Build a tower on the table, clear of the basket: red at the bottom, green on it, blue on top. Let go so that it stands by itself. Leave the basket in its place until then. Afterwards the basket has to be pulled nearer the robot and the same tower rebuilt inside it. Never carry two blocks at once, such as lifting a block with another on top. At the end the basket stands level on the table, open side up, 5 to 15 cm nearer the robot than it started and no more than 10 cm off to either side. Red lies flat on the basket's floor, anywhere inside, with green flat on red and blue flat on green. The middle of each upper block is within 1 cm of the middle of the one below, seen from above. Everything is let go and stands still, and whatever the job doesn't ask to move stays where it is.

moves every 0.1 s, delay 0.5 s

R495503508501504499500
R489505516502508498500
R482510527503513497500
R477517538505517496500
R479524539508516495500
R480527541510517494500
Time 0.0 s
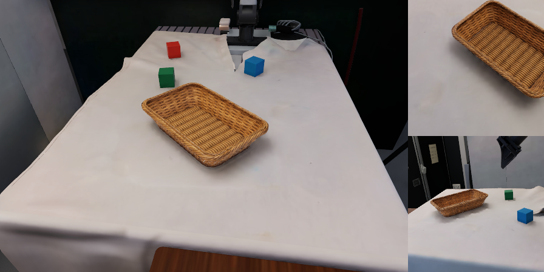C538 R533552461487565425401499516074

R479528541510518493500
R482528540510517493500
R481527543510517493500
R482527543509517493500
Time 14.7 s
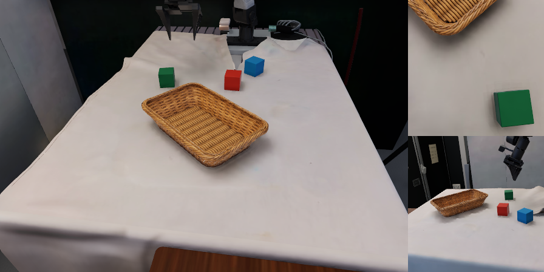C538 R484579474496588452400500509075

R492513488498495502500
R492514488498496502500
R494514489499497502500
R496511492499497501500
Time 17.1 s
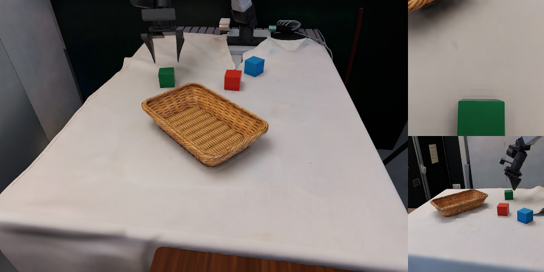C538 R471597472501588452400500497075

R500533484
R500531486
R498525488
R495514492499503502500
R494508494499503502500
R495504497500503502460
R496503499501502501460
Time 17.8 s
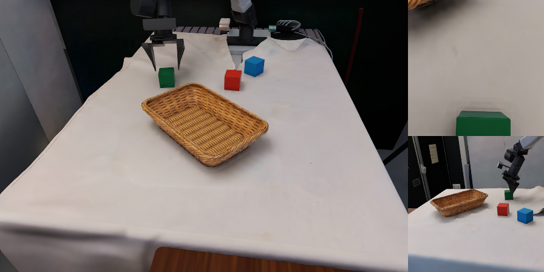C538 R472602469502587452400500496075

R498502501501502501469
R497502502501502501487
R497502502501502501487
R498502502501502501487
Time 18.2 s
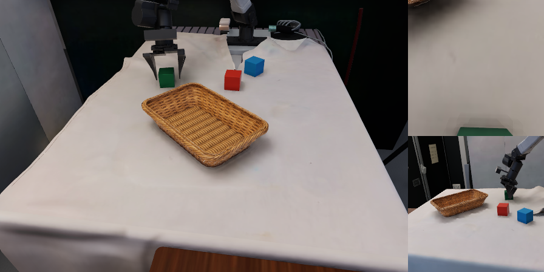C538 R472609466502587451400501496068

R498493503
R499484503
R505467503
R510449502
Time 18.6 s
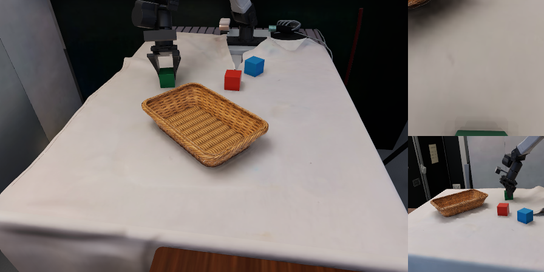C538 R472609465502587451400500496044

R526439500500504501490
R540433497498506503490
R548442497498507502490
R551458502499508500490
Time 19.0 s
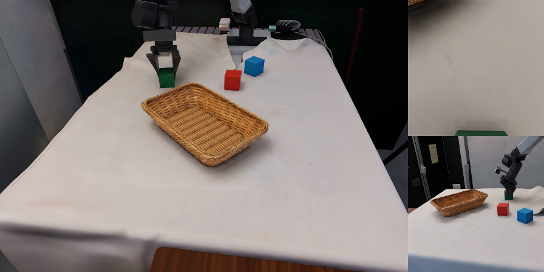C538 R472609465502587451400500498044

R545474506501509498490
R542481508502510498490
R541479507501510499490
R540475505500509500490
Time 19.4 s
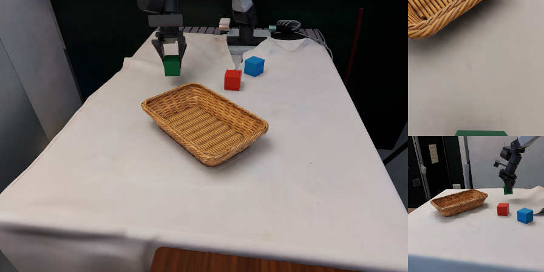C538 R479596464500587451400499500044

R541472504499509501490
R540473504499510500490
R540476505499510500490
R541480505500510499490
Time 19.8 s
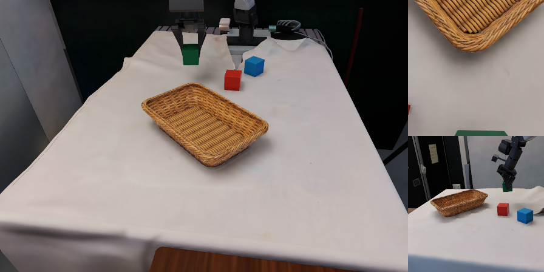C538 R494589464498588452400500505044

R542484505500510499490
R541486505500510499490
R527489507500509500490
R515499504500508500490
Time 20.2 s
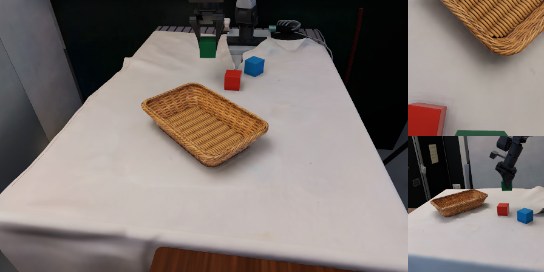C538 R508583463495587452401500510044

R506507502500507500490
R504512499500505501490
R504511495499503501490
R504509492498502501490
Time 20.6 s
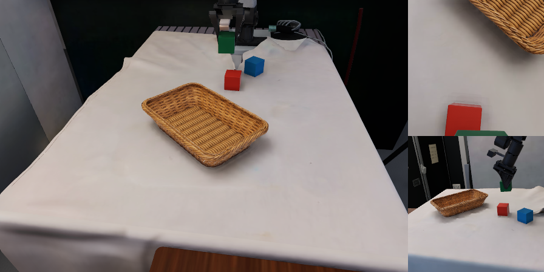C538 R521580463493587452401500515044

R501506493498502501490
R499505495498502501490
R499504495
R499505495
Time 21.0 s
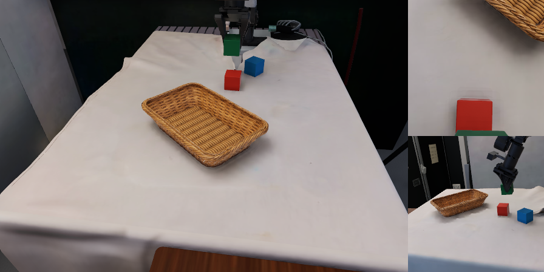C538 R525583464491588454402500521044

R499506495
R499507495
R499504497
R500501498
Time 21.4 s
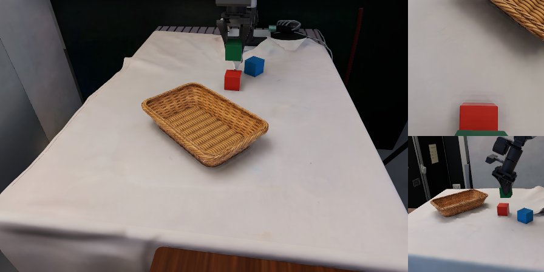C538 R526586462490588454402500522044

R500498498
R500497498
R500497499
R500497500
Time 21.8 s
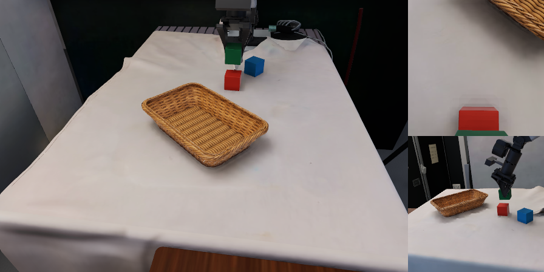C538 R526589461489588454403500523044

R500497500
R500497500
R500498500
R500498500
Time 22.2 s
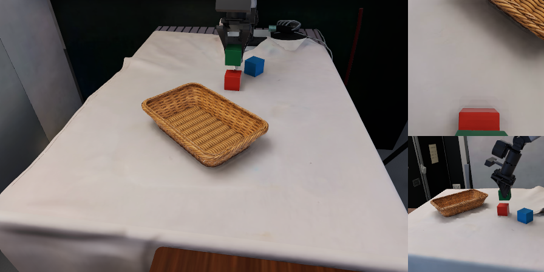C538 R526589461489588454403500523044

R500498500
R500498500
R500497500
R500497500
R500497500
R500498500
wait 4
R500507498
R500512496
R500514494
R499515493
R498516493
R499519495
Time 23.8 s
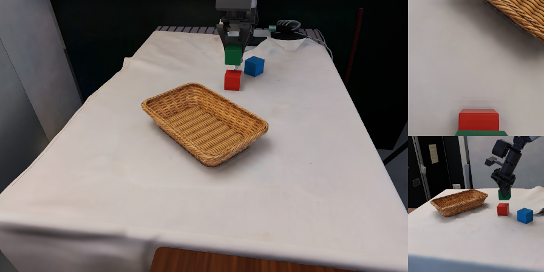C538 R526589461489587453403500523044

R499519496
R499516497
R499515496
R499515496
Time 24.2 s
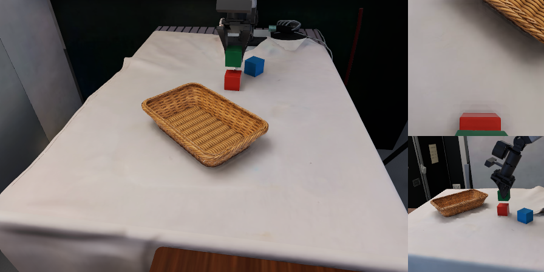C538 R526590460489587452403500523044

R499515497
R500513499503500499490
R500511500503500499490
R500510500
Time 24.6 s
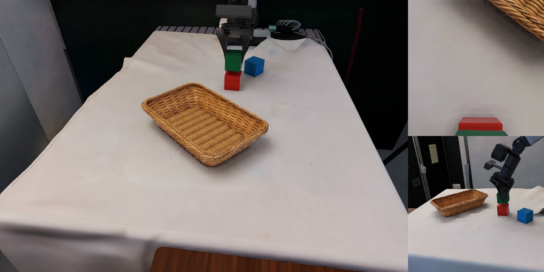C538 R526593458489587451403500523044

R500510500
R500510500
R500508500
R500504500
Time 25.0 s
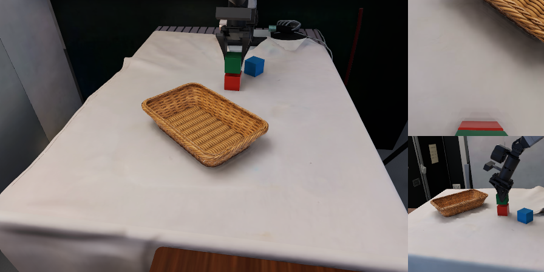C538 R526594457489586451403500523044

hold
hold
hold
R500499499500500500532
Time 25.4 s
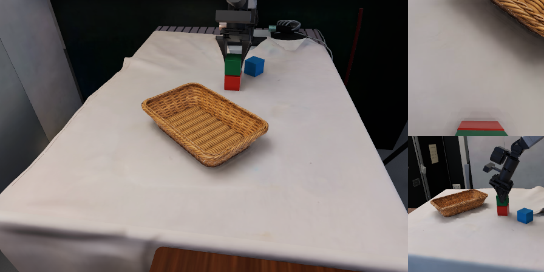C538 R526596458489588453403500523044

R500500499500500500532
R500500499500500500526
hold
hold
hold
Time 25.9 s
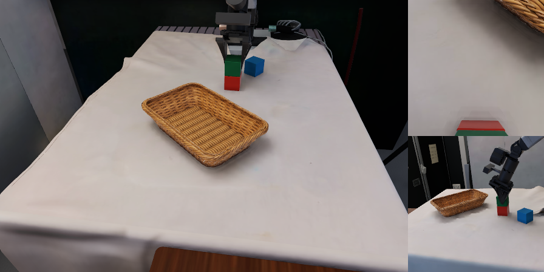C538 R526597458489588453403500523046

hold
R500489499
R500480499
R500461500499502500500
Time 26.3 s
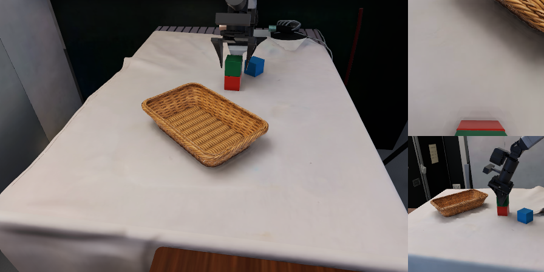C538 R526597458489588454403500523075

R501446502500503499500
R507436512500508499500
R513431522501513500500
R523447536503515499500
R528465545504515499500
R529481549506515498500
R528494551506516499500
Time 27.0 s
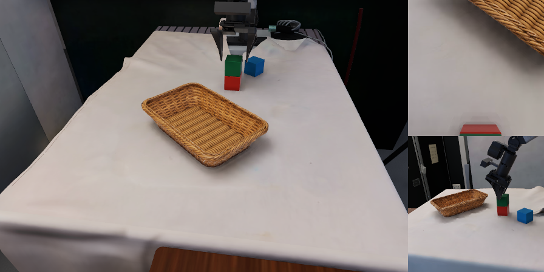C538 R525587455488587452403501525075

R528503551506516499500
R527509550506516499500
R524514546505517500500
R522518542503517500500
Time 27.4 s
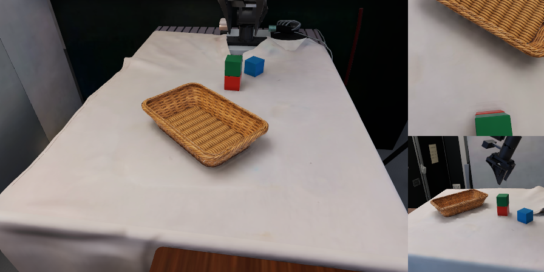C538 R532569460483585450406502535075

R520522540502517500500
R517527537502517500500
R515530532501518501500
R513532528500518501500
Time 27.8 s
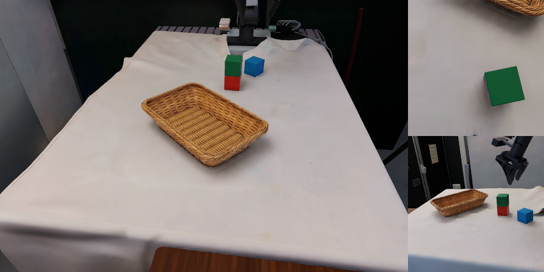C538 R543569472479587455411502545075

R506521519499514501500
R498519508497512501500
R493517499496509501500
R493521498497507501500
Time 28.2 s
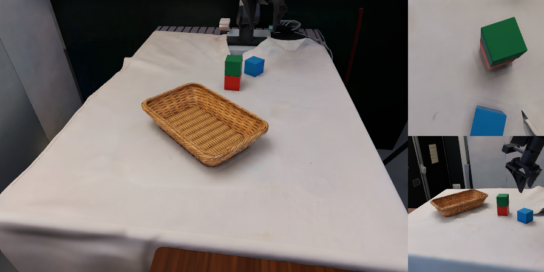C538 R550575482475588460416501554075

R493520497498505501500
R493517496498505501500
R494513497498504501500
R494511498498503501500
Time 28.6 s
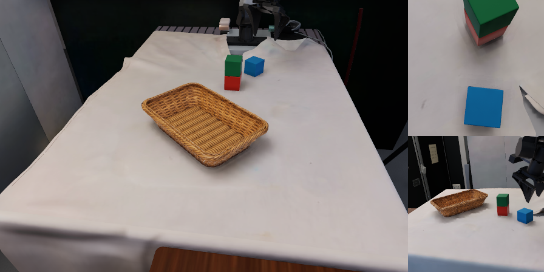C538 R554585489470589466423499564075

R493510498
R493511499
R493512500
R493512500
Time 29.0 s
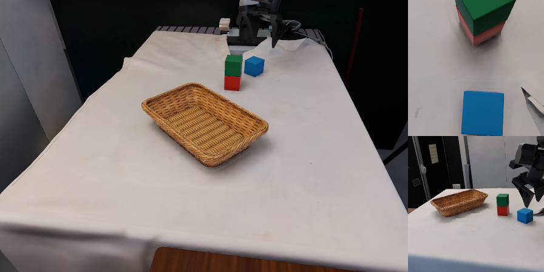C538 R553590488468588466426499568075

R493509501
R494506502
R495504503
R495504504
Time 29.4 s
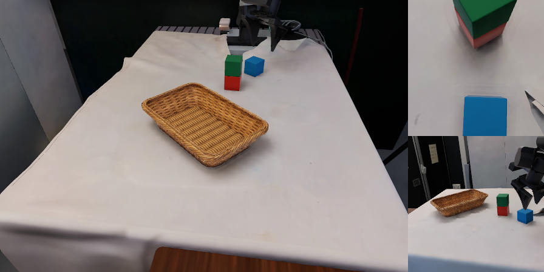C538 R553593487468588465427501569075

R495504505
R495504505
R496503505
R497501503
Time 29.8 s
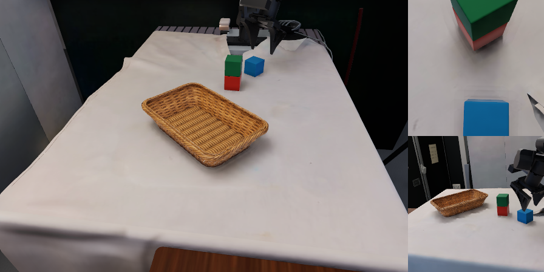C538 R552595486468588464428502570075

R498500501
hold
hold
hold
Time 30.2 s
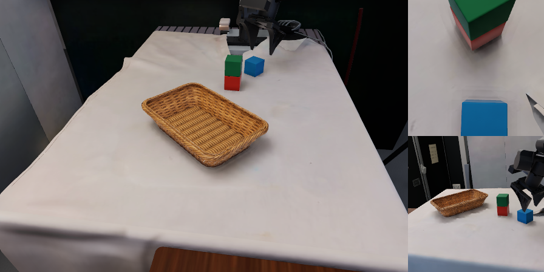C538 R552596486467588465428501570075

hold
R498506497
R496514495
R493525491
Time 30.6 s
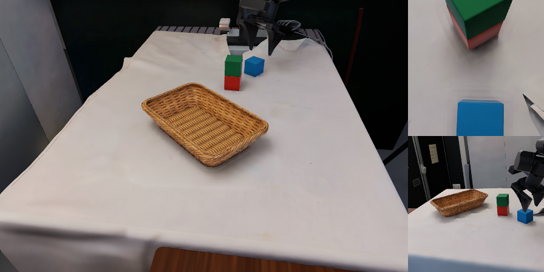C538 R551596487467588466428500569075

R491534488
R493531487
R496525486
R501514485497499498500
R502511487497499497500
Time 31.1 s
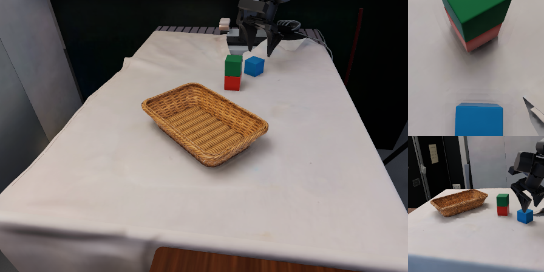C538 R550598486466587465428500570075

R504507491498499497460
R504505495499499497460
R505504498500499497469
R505504499501499498486
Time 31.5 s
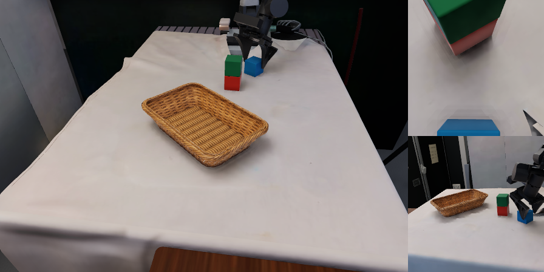C538 R546607485464588468429497571075

R504505500501499498487
R504505500501499498487
R504494501
R504484501
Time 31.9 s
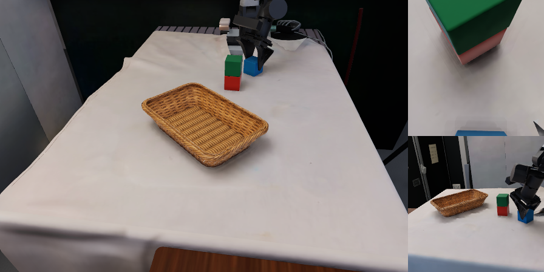C538 R546608482464587465429500571044

R501464499501496498490
R498444497501494499490
R489431491499486500490
R482429490500480500490
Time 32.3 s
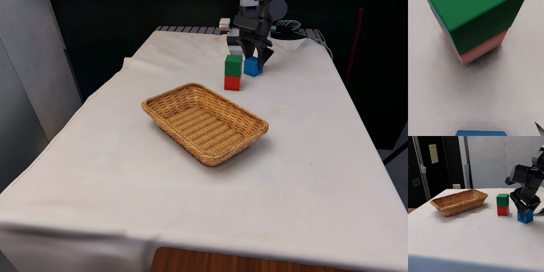C538 R546609482465587465429500571044

R476435493503475501490
R475440494505471502490
R475444491505469502490
R474448487506467502490
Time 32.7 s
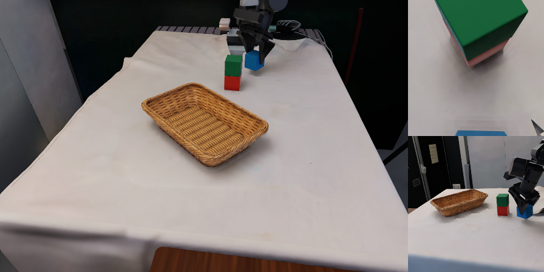C538 R546603481467588465428500569044

R480475487507473501490
R488498490507478500490
R496514496506484500490
R498514495505488499490
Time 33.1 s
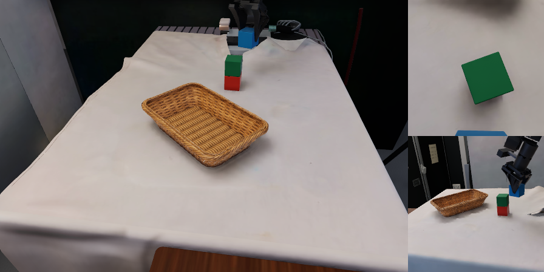C538 R537578473475585454415504553044

R497510493502491500490
R496505494500495500490
R497504494499497500490
R498504494
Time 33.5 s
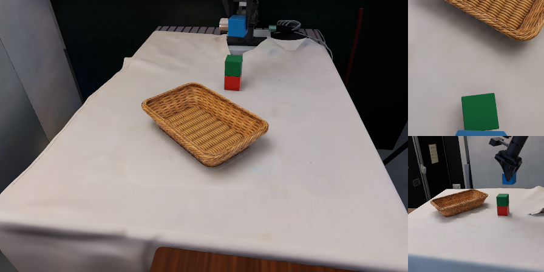C538 R529570466483586452406501534044

R498506495
R497509495
R497509495
R497507496
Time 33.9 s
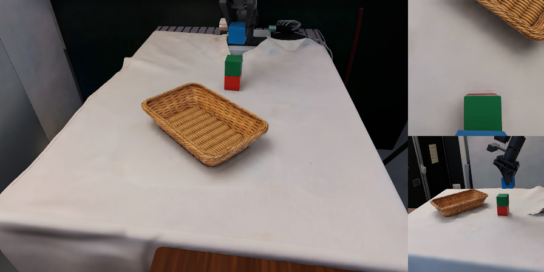C538 R529573465488588454403500525044

R498504497
R499502498
hold
hold
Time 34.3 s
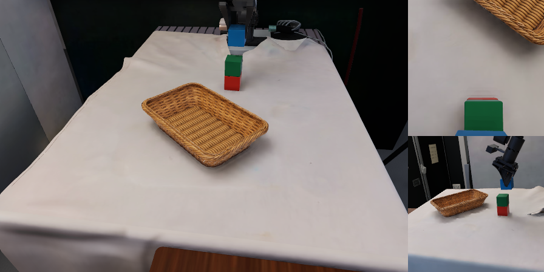C538 R528575464489588454403501524044

hold
hold
hold
hold
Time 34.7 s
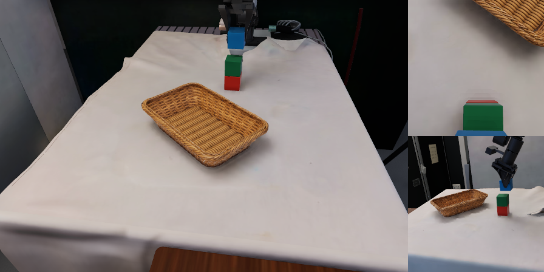C538 R528576463489588453403501524044

hold
R497505496
R496509493
R495511491
R497511491
R498508492
R498506493
R498506493
R498504495
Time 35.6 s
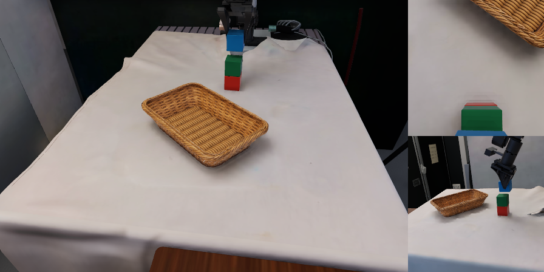C538 R527578461489588454403500525044

R498505495
R498505495
R499504496
R500503498
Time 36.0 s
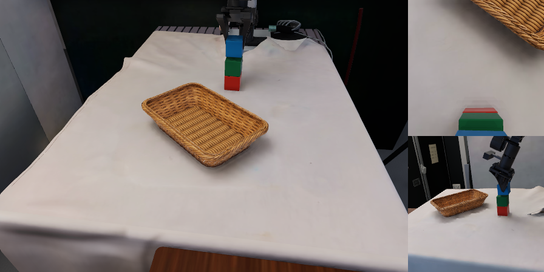C538 R526582460489588454403500525044

hold
hold
hold
hold
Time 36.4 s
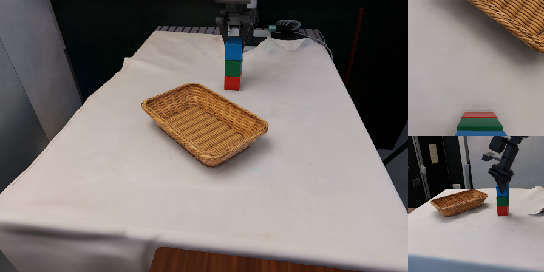C538 R526583458489588454403500525044

R501500500500500501531
R501500500500500501531
R500500500500500501526
R499498500500500501505
